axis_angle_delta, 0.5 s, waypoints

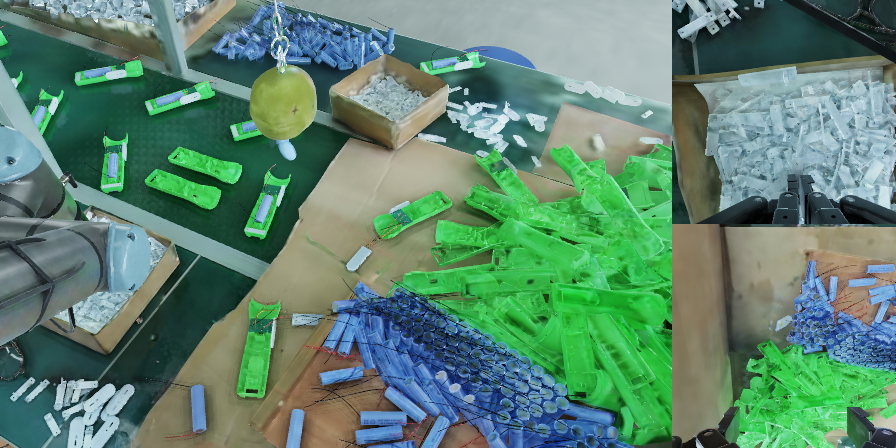R 369 -288 417, 48 -2 -88, -2 100 -3, 87. L 416 558 70, 13 11 -99, 4 99 11, 6. Camera 160 -10 773, 57 28 -77, 45 -89 0

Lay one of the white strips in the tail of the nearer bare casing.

right gripper: 8.7
left position: -0.2 -0.2 5.9; rotation: 0.44 -0.89 0.15 0.1; gripper: 0.0
